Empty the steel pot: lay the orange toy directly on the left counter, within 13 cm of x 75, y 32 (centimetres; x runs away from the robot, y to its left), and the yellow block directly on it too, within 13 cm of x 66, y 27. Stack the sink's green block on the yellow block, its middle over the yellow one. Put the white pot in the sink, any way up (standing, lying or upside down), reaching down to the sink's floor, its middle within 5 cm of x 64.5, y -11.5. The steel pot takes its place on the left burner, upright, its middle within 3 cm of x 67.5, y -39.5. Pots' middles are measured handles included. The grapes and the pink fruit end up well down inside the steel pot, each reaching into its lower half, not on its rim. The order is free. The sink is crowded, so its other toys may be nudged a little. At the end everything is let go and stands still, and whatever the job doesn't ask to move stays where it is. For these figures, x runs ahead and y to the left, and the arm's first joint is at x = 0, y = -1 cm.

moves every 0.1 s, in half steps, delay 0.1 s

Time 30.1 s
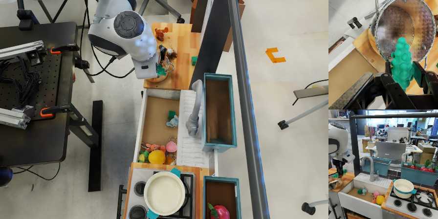C563 R489673388514595528567470568035e401532350

R505544561473508516490
R508554531482504514490
R510560517489500510490
R508558508494498507490
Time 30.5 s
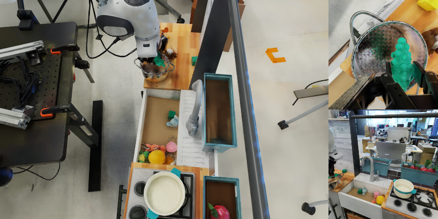C563 R489680397510598518572481567034e402535367

R505552505497496505490
R505542505497496503490
R504532509497494503490
R503524511498494501490
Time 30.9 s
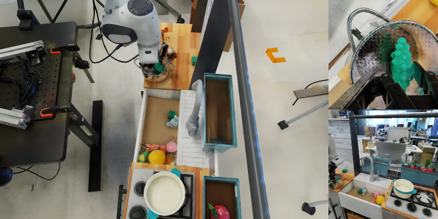C563 R489689397508598517572482567034e404542368

R503520511
R499510510
R497502510
R499496510
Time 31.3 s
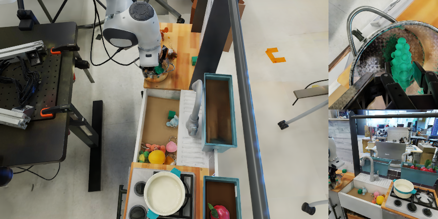C563 R489692397508598517572483567034e405545368

R499494510
R499492510498496499514
R499492510498496499513
R499492510498496499513
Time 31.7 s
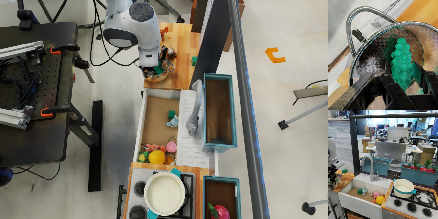C563 R489692397508598517572483567041e405545369

R499492510498496499507
R500492508
R500492506
R499492504
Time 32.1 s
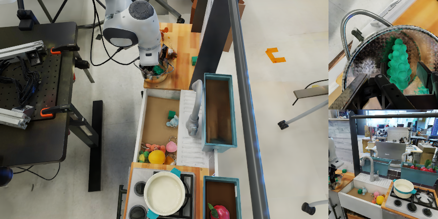C563 R489692398508598516571483568048e405545369

R499494502
R498494499
R498494499
R498494499
R496496499
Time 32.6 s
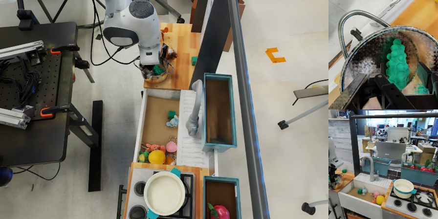C563 R489691398508598516571483568048e405545369

R496498499
R494500498
R494500498
R494500498
R494500498
R483470493
R472442489
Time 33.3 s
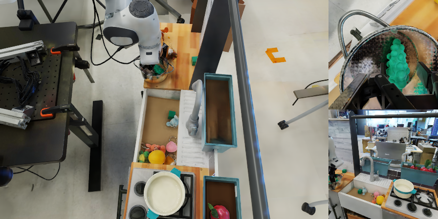C563 R489691398508598516571483568048e404542369

R472396472499498502500
R476362458
R491376431490482497500
R503406410482468497500
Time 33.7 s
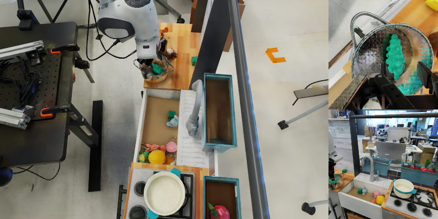C563 R488676394509598515570483569048e401533367

R517468374472454495500
R529518350467446493500
R542564341465444491500
R555592345465442491500
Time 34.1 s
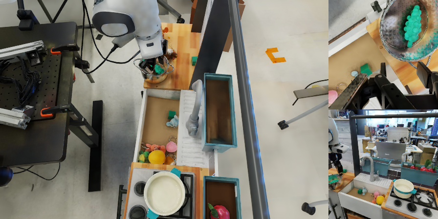C563 R490671373510599502552493585048e400529363

R568628375472452489500
R579654405480462489500
R562654444488474491500
R547642471494482492500
